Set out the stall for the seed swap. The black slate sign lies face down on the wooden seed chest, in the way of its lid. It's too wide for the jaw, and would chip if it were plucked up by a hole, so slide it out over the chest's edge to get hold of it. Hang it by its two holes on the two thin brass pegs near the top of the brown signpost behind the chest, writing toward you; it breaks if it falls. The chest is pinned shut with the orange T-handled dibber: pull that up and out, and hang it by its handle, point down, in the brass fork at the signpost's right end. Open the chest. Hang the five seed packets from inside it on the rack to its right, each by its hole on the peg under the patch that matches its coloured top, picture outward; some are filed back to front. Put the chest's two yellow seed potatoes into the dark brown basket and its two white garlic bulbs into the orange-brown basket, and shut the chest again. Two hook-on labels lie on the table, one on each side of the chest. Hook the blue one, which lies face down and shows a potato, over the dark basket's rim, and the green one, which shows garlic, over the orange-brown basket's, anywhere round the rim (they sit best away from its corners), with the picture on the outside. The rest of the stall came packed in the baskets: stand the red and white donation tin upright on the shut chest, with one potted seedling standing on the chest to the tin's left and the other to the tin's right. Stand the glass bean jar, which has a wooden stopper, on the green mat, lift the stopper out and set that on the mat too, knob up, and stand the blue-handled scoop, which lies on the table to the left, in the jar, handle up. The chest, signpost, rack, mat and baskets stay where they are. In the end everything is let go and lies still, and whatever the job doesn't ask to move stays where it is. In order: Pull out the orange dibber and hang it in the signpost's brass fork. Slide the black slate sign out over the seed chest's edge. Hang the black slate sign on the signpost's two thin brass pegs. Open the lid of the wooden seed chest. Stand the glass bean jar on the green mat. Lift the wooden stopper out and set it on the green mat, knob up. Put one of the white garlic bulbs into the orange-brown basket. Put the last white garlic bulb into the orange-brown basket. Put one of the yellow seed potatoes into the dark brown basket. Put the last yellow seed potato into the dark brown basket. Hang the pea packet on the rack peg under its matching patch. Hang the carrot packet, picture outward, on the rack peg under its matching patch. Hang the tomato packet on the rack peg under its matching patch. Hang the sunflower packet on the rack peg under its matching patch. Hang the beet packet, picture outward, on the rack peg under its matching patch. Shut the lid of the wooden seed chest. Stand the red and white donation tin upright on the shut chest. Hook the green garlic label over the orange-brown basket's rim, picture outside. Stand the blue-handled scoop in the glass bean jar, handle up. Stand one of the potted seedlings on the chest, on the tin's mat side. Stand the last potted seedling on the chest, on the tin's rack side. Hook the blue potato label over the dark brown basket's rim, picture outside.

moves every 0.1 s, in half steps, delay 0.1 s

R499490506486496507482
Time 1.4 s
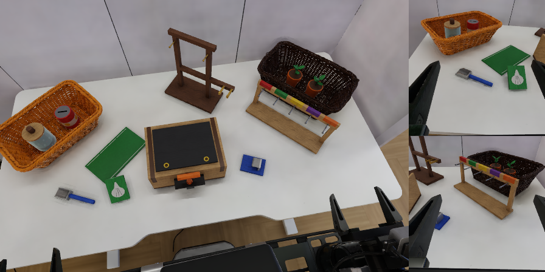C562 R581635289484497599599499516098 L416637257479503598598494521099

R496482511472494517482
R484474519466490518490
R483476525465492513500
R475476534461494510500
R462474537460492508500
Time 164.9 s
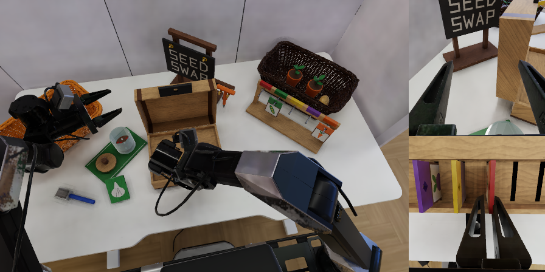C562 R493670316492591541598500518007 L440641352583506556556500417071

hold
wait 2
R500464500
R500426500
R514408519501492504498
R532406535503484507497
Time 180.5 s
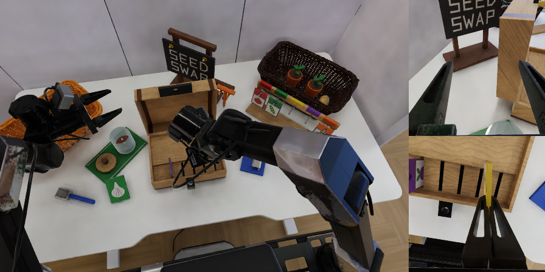C562 R504657322489594533593498537004 L440641352583506556556500417071

R572494527500484502497
R570494528500486502497
R572496529500486502497
R570496528500484502497
R570496528500488502497
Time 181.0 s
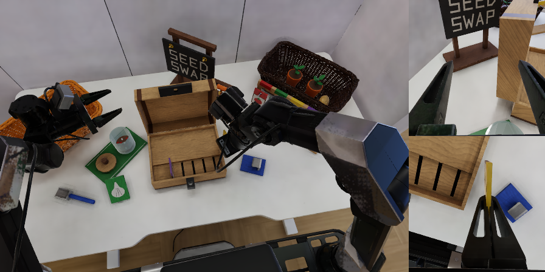C562 R520656329483594530585499552004 L440641352583506556556500417071

R570498528500488502497
R569500530500486502497
R569502530500486502497
R569504530502488502497
R570506528502488500497
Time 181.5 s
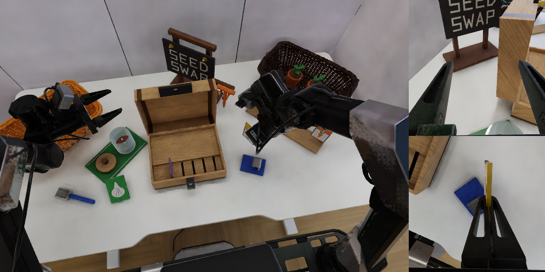C562 R537656336479594526576499565004 L440641352583506556556500417071

R570508528500486500497
R567516530500486502497
R565522530500488502497
R560528525498490500497
R540520516
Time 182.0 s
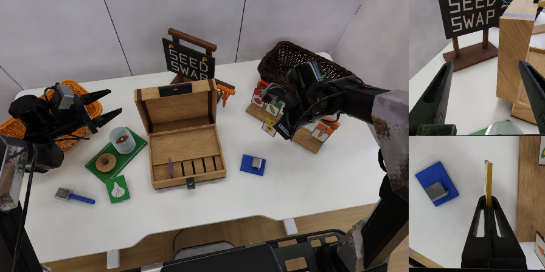C562 R553659343474594524565498576004 L440641352583506556556500417071

R529514516498498502497
R527508520500496502497
R526508522
R521506519500498500497
R515504515
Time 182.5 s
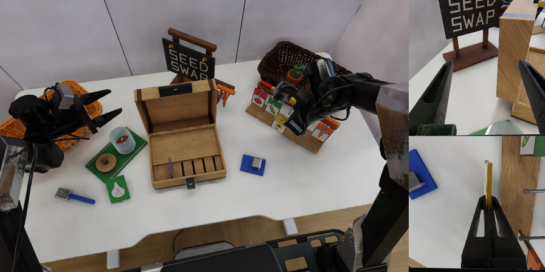C562 R560662347474594523563499578004 L440641352583506556556500417071

R512504513
R512502511500498502497
R511504508
R512504511
R508502510
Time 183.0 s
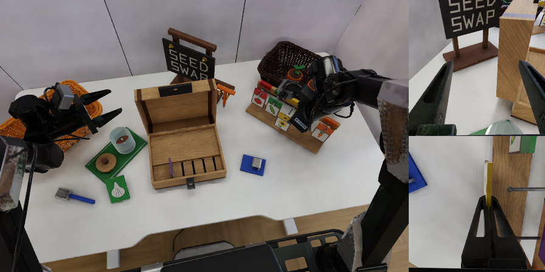C562 R563663350473594522561499579004 L440641352583506556556500417071

R505500505
hold
hold
hold
R502500502
R503500507
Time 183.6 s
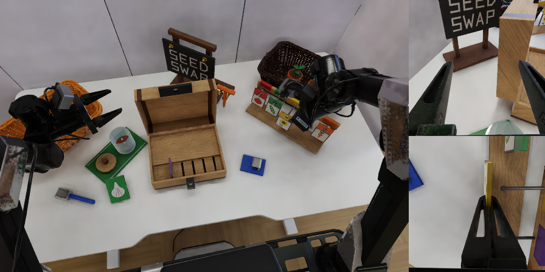C562 R564663350473594522561499579004 L440641352583506556556500417071

R504500509
R504500509
R505500507
R505500505
R505500505
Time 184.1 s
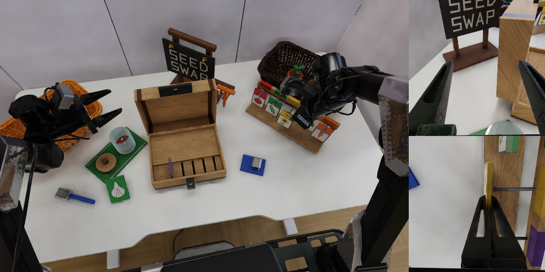C562 R566663352473594522561499579004 L440641352583506556556500417071

R503500505
R503500507
R505500507
R503500505
hold
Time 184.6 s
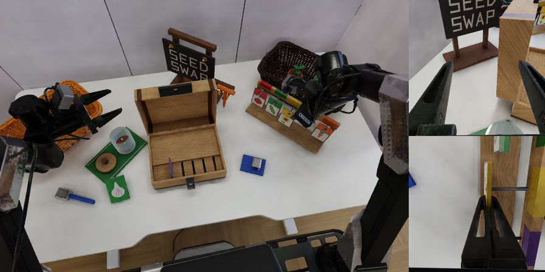C562 R567663353473594522561499579004 L440641352583506556556500417071

hold
hold
R503502505
R506502509
R510502512
R509500514
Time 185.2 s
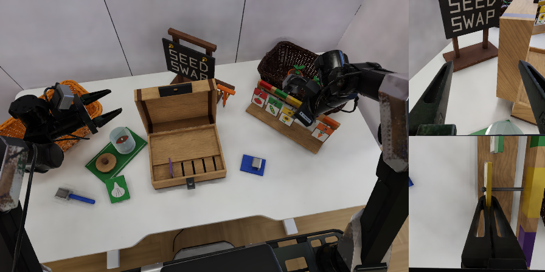C562 R567663355473594522561499579004 L440641352583506556556500417071

R510500512
R505500507
hold
hold
hold
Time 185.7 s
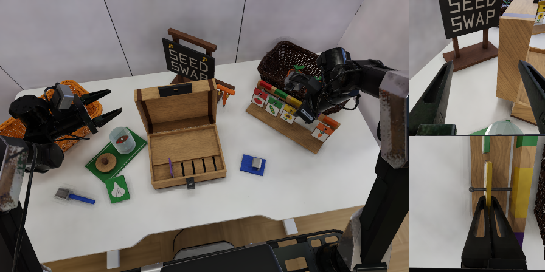C562 R569663356473594522561499579004 L440641352583506556556500417071

R500500500500498500514
R500500500500498500511
R500500500500500500508
hold
hold
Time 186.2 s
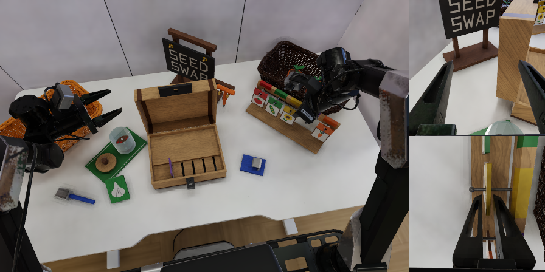C562 R569663356473594522561499579014 L440641352583506556556500417071

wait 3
R500468492502498502500
R500436482
R466422475508490510500
R431422470517482516500
R420448463513480515500
R426468464509482514500
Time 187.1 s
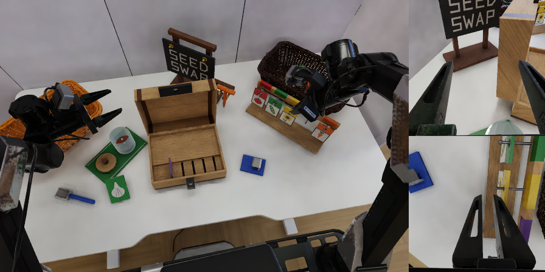C562 R561650351464590523555500584014 L440641352583506556556500417071

R433478470507484514500
R433486468507482514500
R429490467507482514500
R431486468507482514500
R429490467507482516500
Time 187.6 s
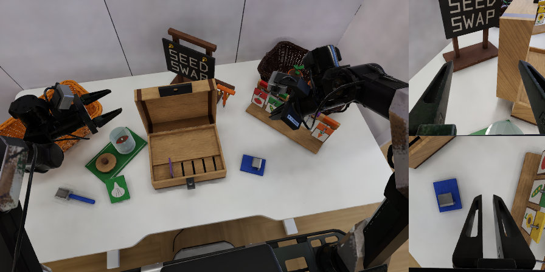C562 R544646343450583522542501591014 L440641352583506556556500417071

R429494467507482516500
R430496463505480513500
R430498465505480513500
R430500465505480515500
R431502466503480515500
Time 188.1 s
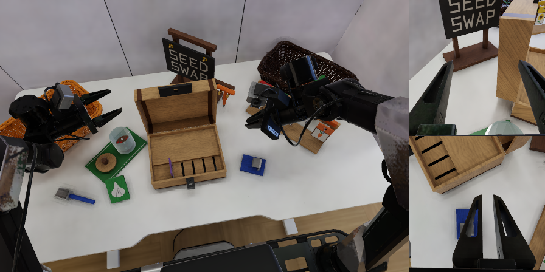C562 R527645336436575517527501596014 L440641352583506556556500417071

R431504466501480515500
R429508467501478515500
R431514466502478513500
R433522466502480513500
R433526466499480514500
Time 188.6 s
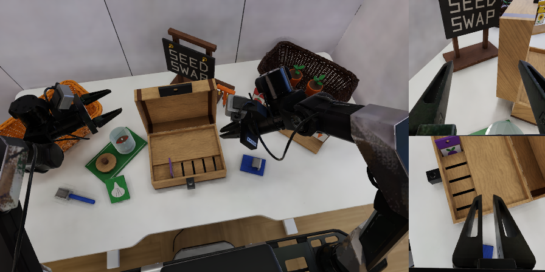C562 R510645329424565507509500600014 L440641352583506556556500417071

R435530466500480512500
R439540469500480510500
R443548470498482510500
R452550474496484507500
R469536481497490504500
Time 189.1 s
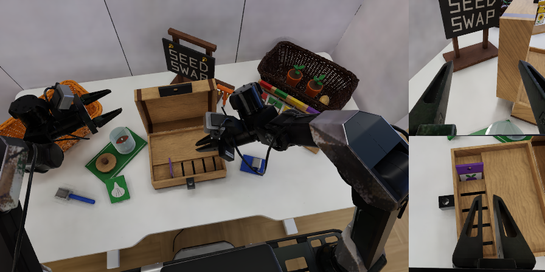C562 R495652322417556495493500600014 L440641352583506556556500417071

R477530485499492504500
R478528487501492504500
R478526487499492504500
R482528488498494502500
R486522491500496502500
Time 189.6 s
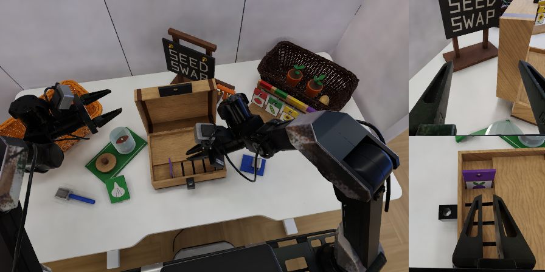C562 R489659319416553489487500599014 L440641352583506556556500417071

R487516491500496502500
R489514492500496502500
R489514492500496502500
R489514492498496502500
R491514492
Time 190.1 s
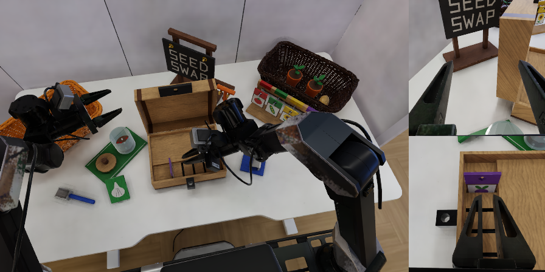C562 R486663318415551486484499599014 L440641352583506556556500417071

R493508494
R496502497
hold
hold
hold
R498500498500498500540
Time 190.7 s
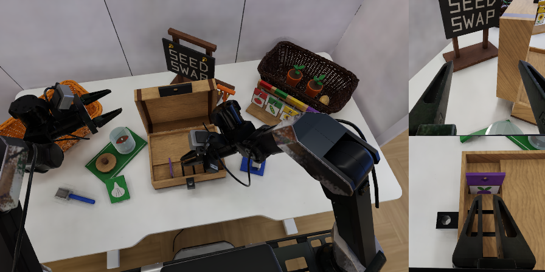C562 R485664317415551485483500599014 L440641352583506556556500417071

R498500498500498500540
R500500500500500500533
R500500500500500500514
R500500500500500500505
hold
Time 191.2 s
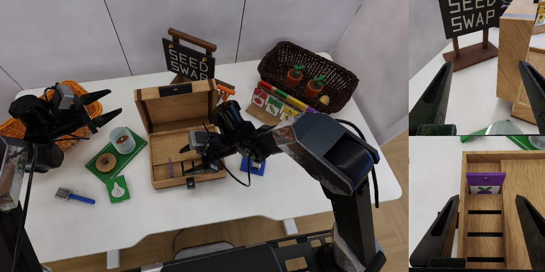C562 R485664317415551485483500598061 L440641352583506556556500417071

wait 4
R484510497
R471518494500498502500
R467520491
R475516495
R480510498
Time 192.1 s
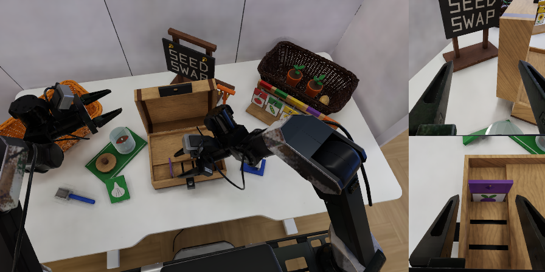C562 R481667315415550483481501598061 L440641352583506556556500417071

R482508498
R484506501
R484506501
R485506501
R486508499500498500500
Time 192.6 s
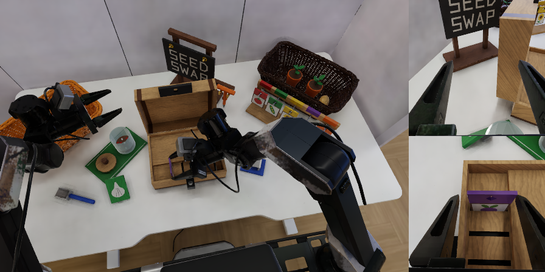C562 R477669315415550483481501598061 L440641352583506556556500417071

R490504500
R496500501
hold
hold
R500498502500500500460
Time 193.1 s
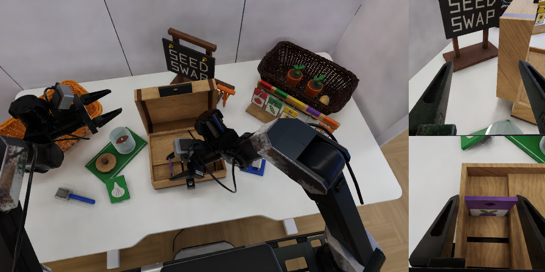C562 R476670315415550482480501598061 L440641352583506556556500417071

R500498502500500500460
R500498502502502500460
R500500500500502500460
R500500500500500500460
R500502500500500500460
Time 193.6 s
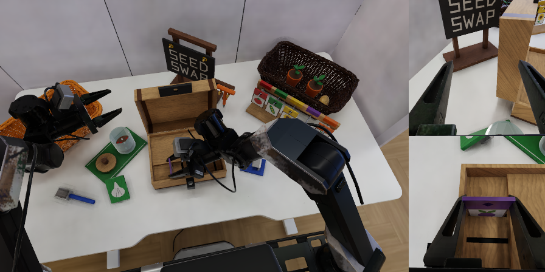C562 R475670315415550483480501598045 L440641352583506556556500417071

R500464500
R500428500
R504408509502510502490
R508406520503518505490
R517434528504530501490
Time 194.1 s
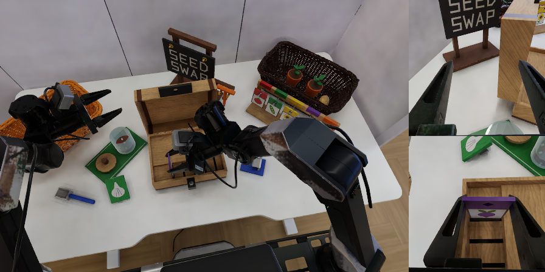C562 R476659315415550486485502599045 L440641352583506556556500417071

R521454535502536500490
R530466533502538502490
R534472533502538500490
R539476528502538500490
R543478527502538502490
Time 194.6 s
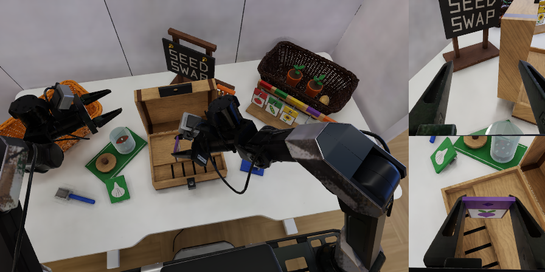C562 R482649324415551514517501599045 L440641352583506556556500417071

R548484524502538502490
R552488525502538500490
R553490521502538500490
R553490521502538500490
R555492519500538500490
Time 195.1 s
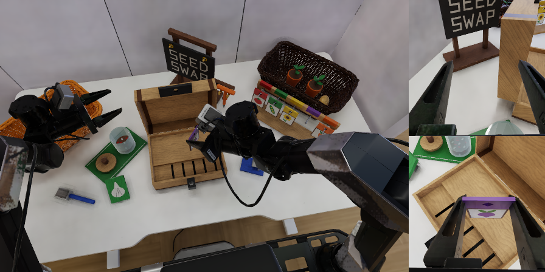C562 R494646330425550543550500587045 L440641352583506556556500417071

R555494519500538502490
R557494520502538502490
R559496520502538500490
R560496518502538500490
R560496518502538500490
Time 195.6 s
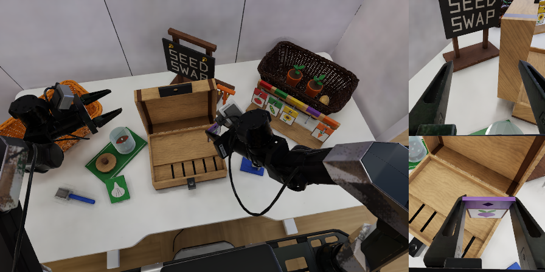C562 R508645336444550566576500565045 L440641352583506556556500417071

R560496518500538500490
R560498518500538502490
R562500517500538500490
R564506515500538500490
R562506515500538500490
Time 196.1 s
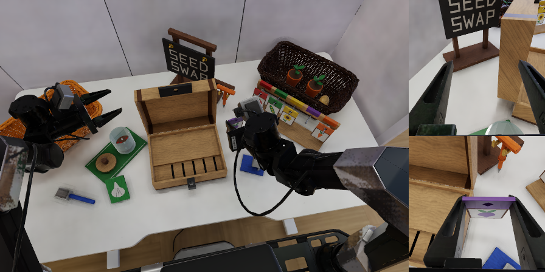C562 R522645341469549582594500535045 L440641352583506556556500417071

R562506515500538500490
R563508513500538500490
R563510513500538498490
R563514511498538498490
R564514509498540500490
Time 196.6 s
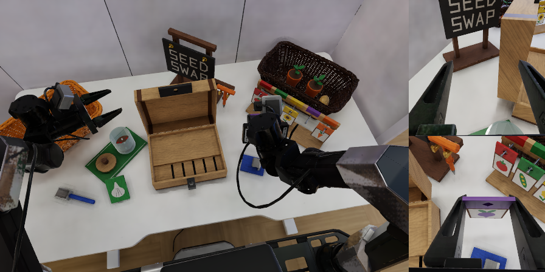C562 R538646344498548588600501501045 L440641352583506556556500417071

R564520507498540500490
R564522507500538498490
R565532501500538498490
R566538495498538498490
R542528494496524497490
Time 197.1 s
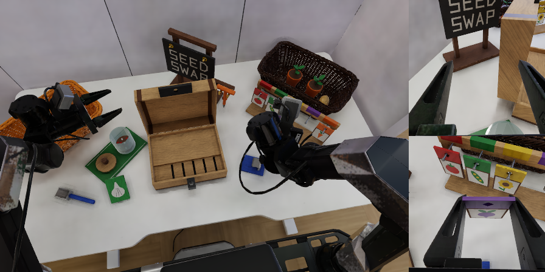C562 R554651345528548583594502467045 L440641352583506556556500417071

R541532490496520497490
R545534489500524500490
R550540486498526498490
R528524491496514497490
R524516501496508497490
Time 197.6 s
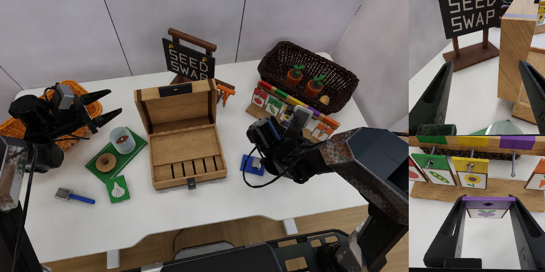C562 R564658343544548576586502449045 L440641352583506556556500417071

R527512510500508498490
R529514508500510498490
R525514507498508500490
R519510506500506500490
R517508506500506500490
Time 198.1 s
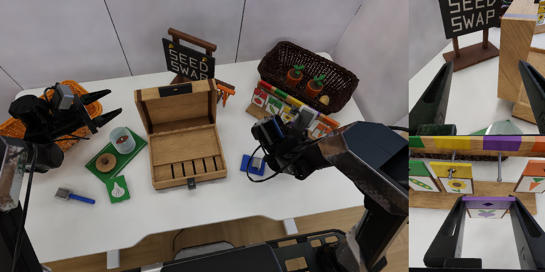C562 R570661345549548573583501444045 L440641352583506556556500417071

R516508503
R517508506500506500490
R517508506500506500490
R510508502
R506504501
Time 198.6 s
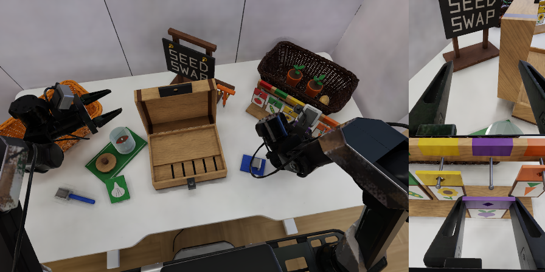C562 R573662346552548571581500441045 L440641352583506556556500417071

hold
hold
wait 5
R504500503
R507502504
R507504506
